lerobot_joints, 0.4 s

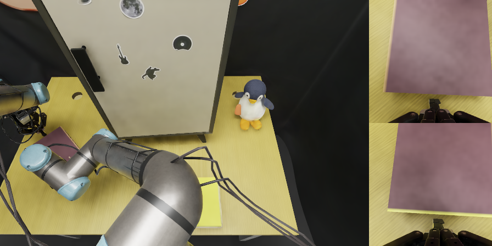R joints 147 -27 61 -135 -91 188, 354 465 43, 12 14 -98, 75 -66 0, 0. L joints 111 -42 87 -125 -95 -26, 561 659 44, -13 -15 -98, -75 66 0, 0. Camera 79 -6 902, 53 2 -85, 1 -100 -1
{"right_j1.pos": 147.2, "right_j2.pos": -26.9, "right_j3.pos": 61.1, "right_j4.pos": -134.9, "right_j5.pos": -91.5, "right_j6.pos": 188.3, "right_grip.pos": 0, "left_j1.pos": 111.4, "left_j2.pos": -42.1, "left_j3.pos": 86.6, "left_j4.pos": -124.5, "left_j5.pos": -95.2, "left_j6.pos": -26.4, "left_grip.pos": 1}

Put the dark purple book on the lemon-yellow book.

{"right_j1.pos": 147.1, "right_j2.pos": -25.9, "right_j3.pos": 59.9, "right_j4.pos": -134.7, "right_j5.pos": -91.5, "right_j6.pos": 188.4, "right_grip.pos": 0, "left_j1.pos": 111.3, "left_j2.pos": -42.0, "left_j3.pos": 87.5, "left_j4.pos": -125.4, "left_j5.pos": -95.3, "left_j6.pos": -26.5, "left_grip.pos": 0}
